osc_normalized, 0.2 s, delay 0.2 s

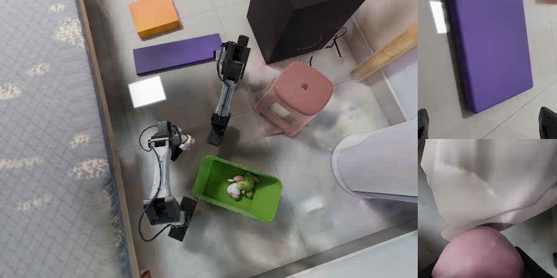R -162 34 229, 0 -3 -100, 97 -25 1, 45. L -147 704 119, -66 32 -68, -31 71 63, 86. Camera 47 -11 1180, -7 18 -98, 93 36 0

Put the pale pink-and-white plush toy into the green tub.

[0.169, -0.034, 0.046, 0.011, 0.007, -0.020, 0.18, 0.000, 0.000, 0.000, 0.000, 0.000, 0.000, -0.75]
